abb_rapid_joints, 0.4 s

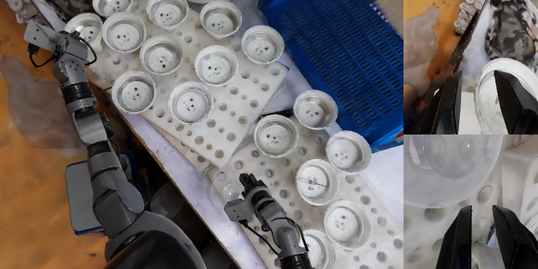R joints -64 -45 73 -7 -30 -18 38, 265 18 42, 15 57 -81, 1 82 58, 20. L joints -27 75 56 57 -61 32 56, 113 613 145, -5 78 -62, 87 34 36, 30. Camera 132 43 849, 15 18 -97, 77 -64 0
T_ROB_R: MoveAbsJ [-64.3,-45.2,72.5,-6.6,-29.8,-17.8,37.8], vmax, fine, tool0;
T_ROB_R: g_MoveTo 19.7;
T_ROB_L: MoveAbsJ [-26.8,74.6,55.9,56.8,-60.7,32.1,55.5], vmax, fine, tool0;
T_ROB_L: g_MoveTo 29.8;

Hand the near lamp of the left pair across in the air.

T_ROB_R: MoveAbsJ [-45.3,-65.1,67.3,-28.0,-34.6,-9.3,21.1], vmax, fine, tool0;
T_ROB_R: g_MoveTo 38.0;
T_ROB_L: g_MoveTo 31.4;
